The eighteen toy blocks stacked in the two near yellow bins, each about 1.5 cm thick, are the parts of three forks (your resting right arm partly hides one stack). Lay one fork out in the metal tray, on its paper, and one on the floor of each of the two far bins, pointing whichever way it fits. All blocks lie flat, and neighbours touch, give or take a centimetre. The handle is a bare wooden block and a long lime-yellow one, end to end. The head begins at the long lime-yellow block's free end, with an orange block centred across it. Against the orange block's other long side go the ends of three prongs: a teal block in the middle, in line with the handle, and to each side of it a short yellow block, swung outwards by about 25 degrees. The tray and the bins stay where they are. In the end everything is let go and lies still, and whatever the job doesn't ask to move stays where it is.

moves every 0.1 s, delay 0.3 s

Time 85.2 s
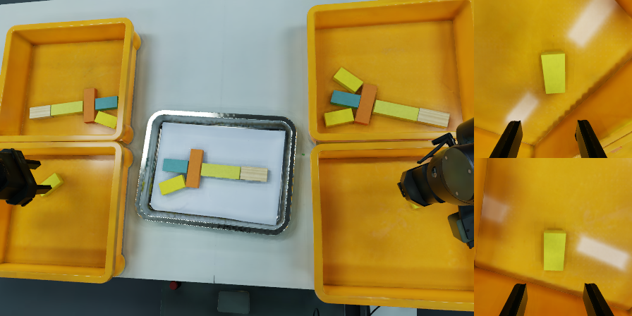C577 R566667262500600500406500466053e569576204 L359666270511599508443499582053e328555227

hold
hold
hold
R501505501 L501505500
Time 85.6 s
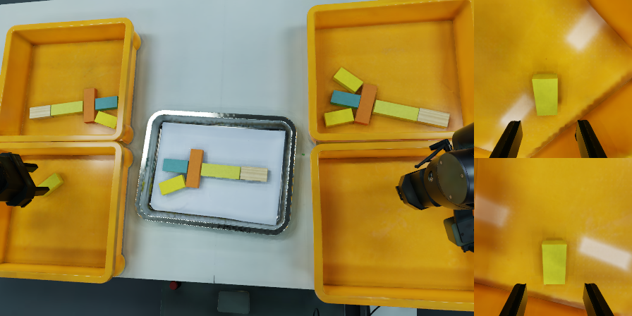C577 R566669262500600499405500467053e568578204 L358669269511599508442500582053e328558226

R500509501 L501509499500499499500
R499513501 L501513498
R499514502 L501515499
R499513501 L502514499500499500500
R500511501 L502512499
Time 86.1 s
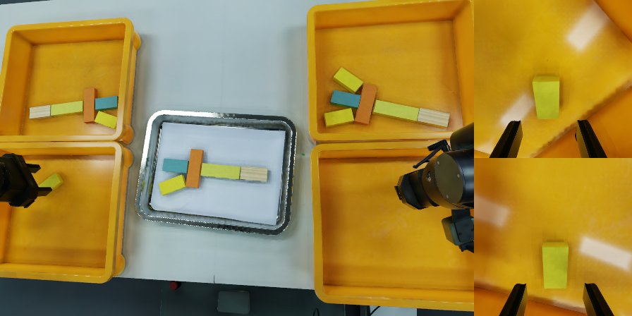C577 R566673262500600500405500468053e567580204 L358673269512599508441500581053e329561226

R500508501500500500491 L501508500500499500491
R500505501500500500491 L500505500500499500491
R500502500500500500460 L499502500500500501460
R500501500500500500460 L500501500500500500460
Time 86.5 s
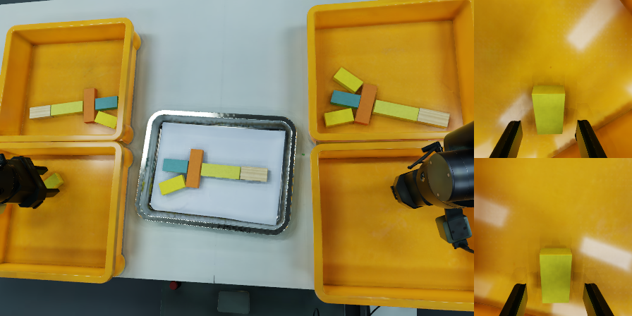C577 R566677263500600499405500468048e566582205 L359677269512599509440500580047e330564226

R500501500500500500468 L500500500500500500468
R500501500500500500473 L500500500500500500472
R500501500500500500473 L500500500500500500472
R500501500500500500473 L501500500500500500472
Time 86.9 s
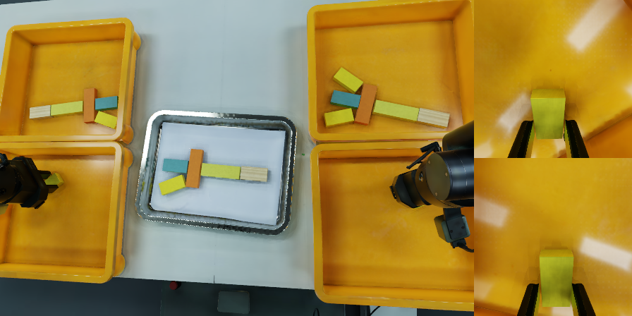C577 R566677263500600500405500468029e565583206 L359677269511599509440500580028e330565225

hold
R500496499 L500497500
R500491499 L500494500
R496480500500498500490 L499488500
R491472501500496500490 L500484500
R475469504500494500490 L500477502
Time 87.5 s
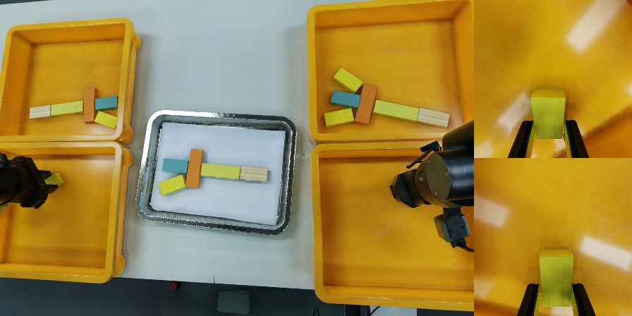C577 R566675263500600500406500467029e566581205 L359675269511599509441500580028e329563226

R461470506500493500490 L501473504499501500490
R447476510501491500490 L504470512500502501490
R440481512501490500490e490519517 L508469519500502501490
R434486513500489501490e483528523 L514472528501502500490
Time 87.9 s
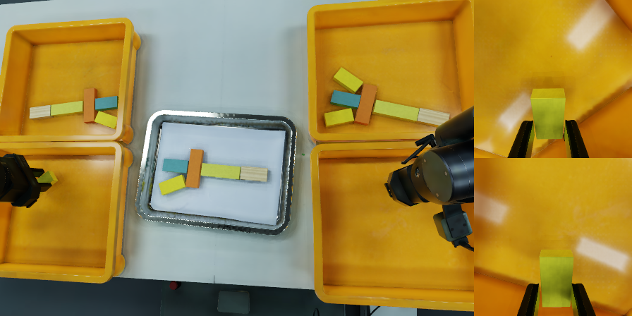C577 R556664264500600499408500461029e567579206 L360668269512599508441501580028e328557227

R433490514500490501490 L517476534501503500490
R433492514501490500490 L521483540
R433494514501490500490 L522488543501502500490
R432496514501490501490 L523493544
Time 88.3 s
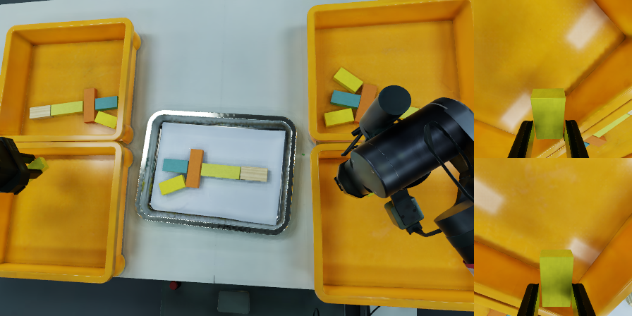C577 R531658269500600499414500449029e562587215 L365657279511599507443501582028e329555232

R432497513501490501490 L523496544501502499490e518535524
R433498512500490500490e462513544 L523499543e522533526
R434499513500490500490e459507545 L523499543501502500490
R435500514500490500490 L523500543
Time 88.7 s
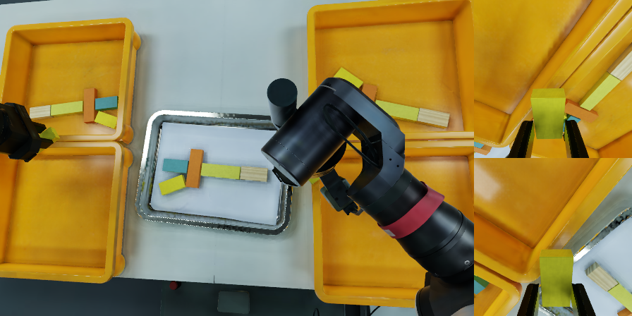C577 R500657276500600500423500437029e547597232 L375654297512599507446500584028e336566242

R434501513500491500490 L523502543500502500490
R434503512500491500490 L522507541
R435504512500491500490e448493531 L522511540501502500490
R435507512500491500490e447488529 L519517534
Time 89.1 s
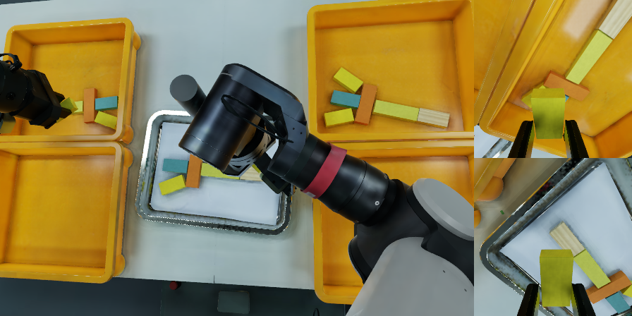C577 R473657281500600500432500427029e528600248 L384655314512599507448500585028e348576254

R436510513501490500490 L516520530500502500490
R445516509500491500490 L511523521
R454519508500493500490 L508523514
R472522506500495499490e468489506 L503521507
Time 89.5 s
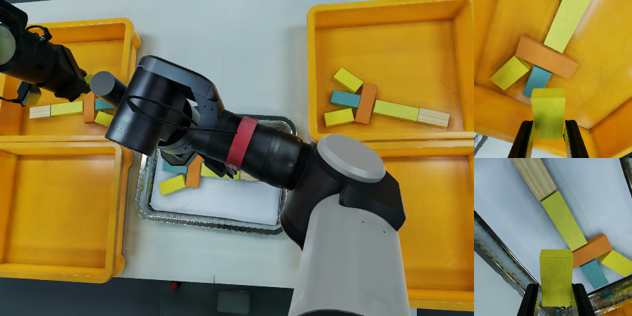C577 R450661286500600500441500419029e509598257 L391661326512599507451500587028e360580263

R484522503500496500490e480491504 L501518503500501500490
R496513502 L500510501
R499503500 L500503500
hold
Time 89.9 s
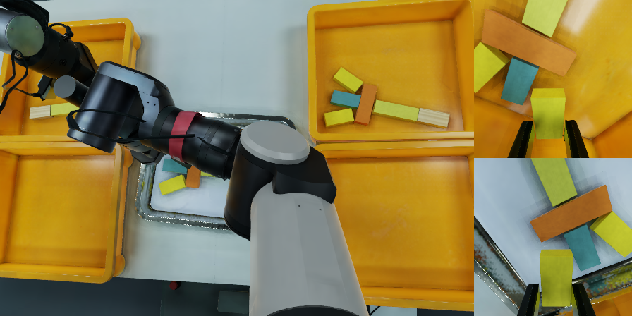C577 R437669289500600500448500415029e494595259 L393670330512599507452500588028e369583267

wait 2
R499504504 L502504503
R498507509 L503507505
R498509506 L504510503
R499511502 L501511501
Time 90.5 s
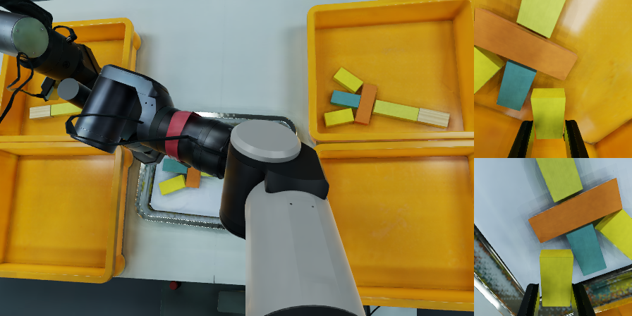C577 R436671290500600500448500414029e492594260 L393672331512599507452500588028e372584268

R501510498 L500510498
R502508496e501496504 L499507497
R502506495e503495506 L498505497
R504503499 L497505496
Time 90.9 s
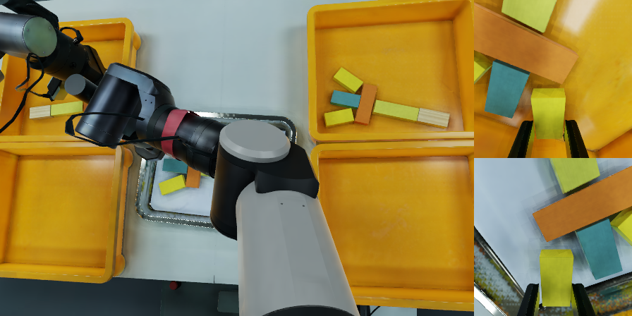C577 R436675290499600500448499415029e490593260 L394675331512599507452500588028e375585269

R502501499501500499514 L499503497500500500514
R500500498500500500508 L500502497500500500507
R500501499500500500506 L499501498500500500505
L498501499
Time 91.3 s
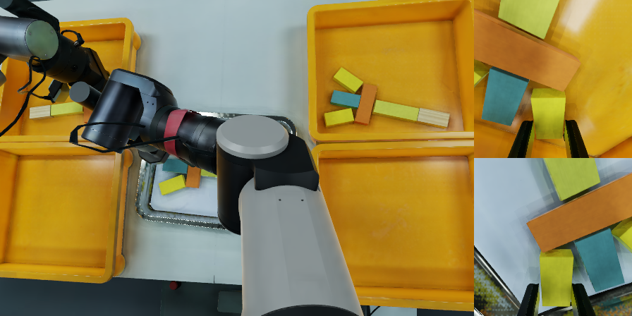C577 R437676290500600500448500415029e491592261 L393676331512599507452500588029e375585268

hold
hold
hold
R500495499 L500497499
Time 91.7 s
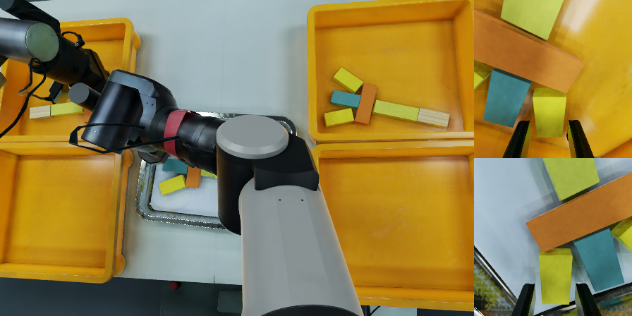C577 R437676290500600500448500414036e491592261 L393677330512599507452500588035e374585268

R500490499 L500494499
R506481499500498500500 L499489499
R511473499500496500500 L499486499
R528473496500493500518 L497481495499504501518
R543476492500491500518 L495478490499508501518
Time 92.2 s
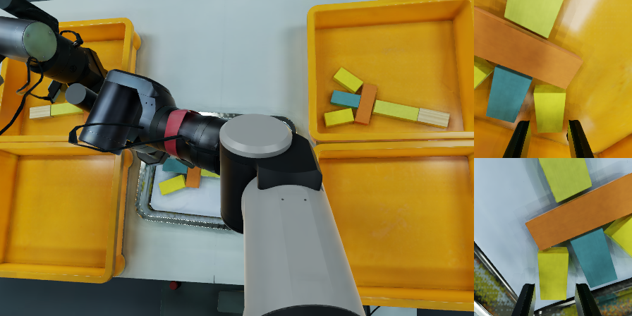C577 R438671288500600500450500413036e498592262 L393673330512599507452499588035e371584267

R558483489500489500511 L491478481499510501511
R562485487500488500500 L489480474499512502500
R566488485500488500500 L485484467499513503500
R565489485500488500500 L485485462499514502500
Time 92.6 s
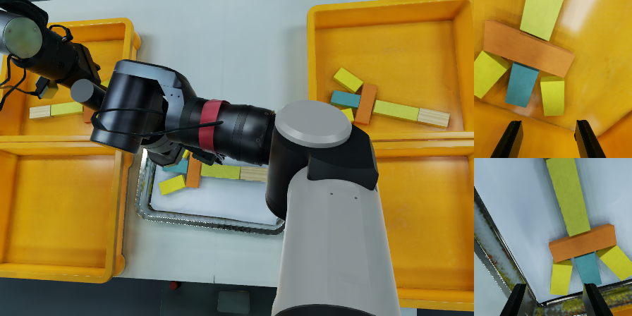C577 R456662285500600500463500407053e517590262 L391664325512599505463500593053e362581263

R566491485500488500500 L483488459498514502500
R566491486500488500500 L483489459499514503500
R567492485500488499500 L483490459499515503500
R566493485500488499500e551473465 L483491459499515503500e475488472
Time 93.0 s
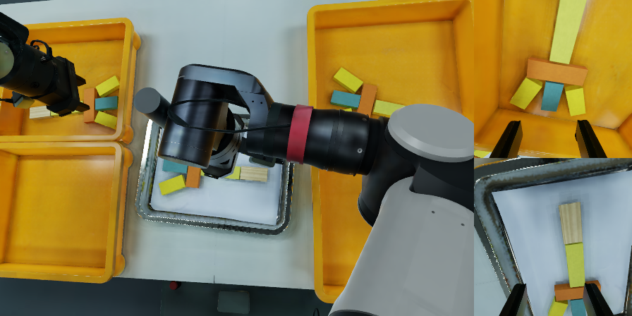C577 R483658278499600500481500402053e543583256 L385658310509600502482500598053e349577255

R566494484499488499500e547469461 L483493459500514502500e477487472
R566495484499489500500 L482494457499514502500
R567494485500489500500 L482494458500514503500
R568494484500489499500 L484494460500514503500
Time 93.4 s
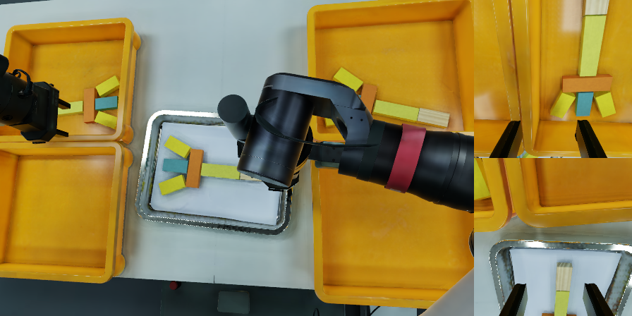C577 R509655272499600500500500400053e562569243 L378655294506600500504500600053e338569245

R567495484500489499500 L484495462500513502500
R567495484500489499500 L485496465500512502500
R562496486499491498500e506460480 L487497469500511503500
R555497487499492498500e502469485 L489497473500509502500
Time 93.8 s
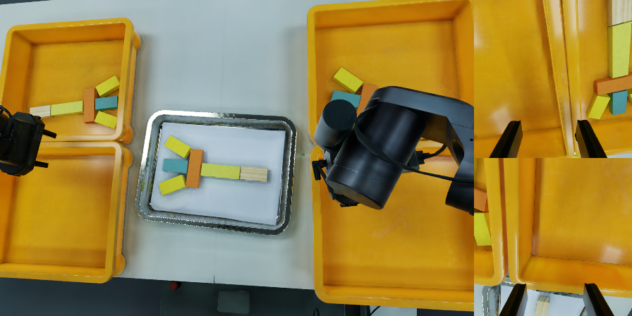C577 R536653266498600501519501402053e573551231 L372653278503600500523499597053e331559236

R540498491500494499500 L491498478500507501500
R533498492500496499500 L492499482499506501500
R517499495 L496500490499503501500
R507499498 L498500496
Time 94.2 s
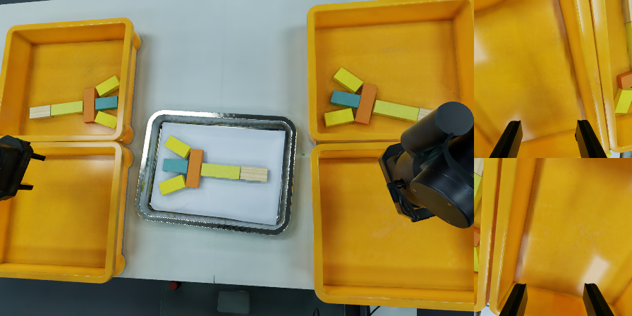C577 R555652261500600501530501405053e575538225 L367651269501600500535499594053e329551232

hold
hold
hold
hold
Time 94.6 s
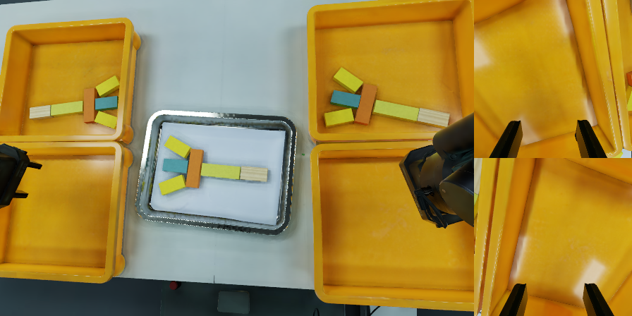C577 R558651260500600500531500405053e574535224 L367651267500600500537500593053e328549232

hold
hold
hold
hold
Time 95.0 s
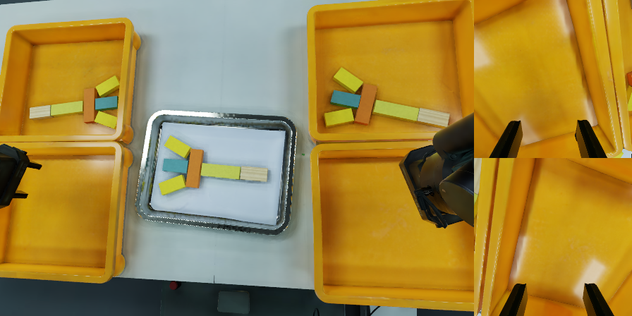C577 R558651260500600500531500405053e574535224 L367651267500600500537500593053e328548231

hold
hold
hold
hold
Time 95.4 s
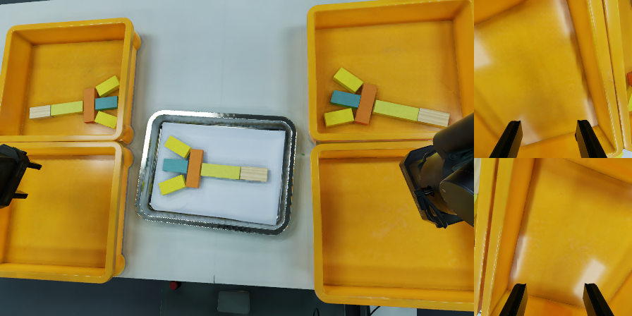C577 R558651260500600500531500405053e574535224 L367651267500600500537500593053e328548231

hold
hold
hold
hold
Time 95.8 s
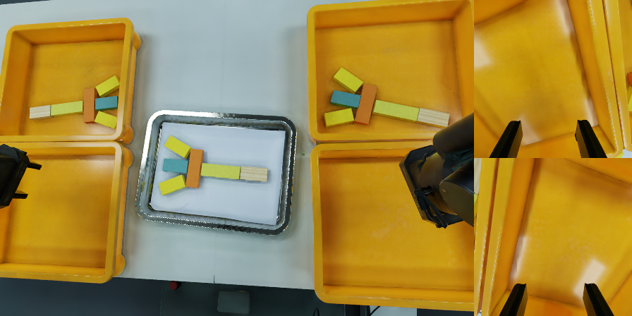C577 R558651260500600500531500405053e574535224 L367651267500600500537500593053e328548231

done
